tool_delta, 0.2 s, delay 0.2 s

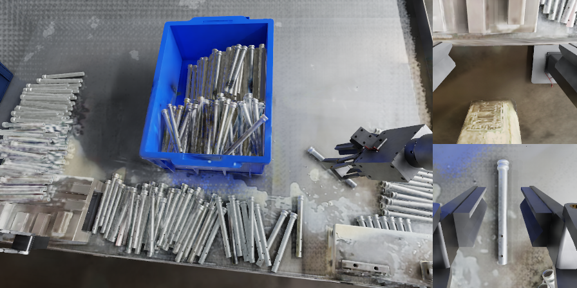R 181 588 198, -28 91 30, 72 -1 69, 31. L -421 503 32, 2 100 2, 99 -1 -14, 82. Camera 650, -11 92 37, 99 12 0

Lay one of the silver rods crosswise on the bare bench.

R481498535501501500486 L501499499500500500500
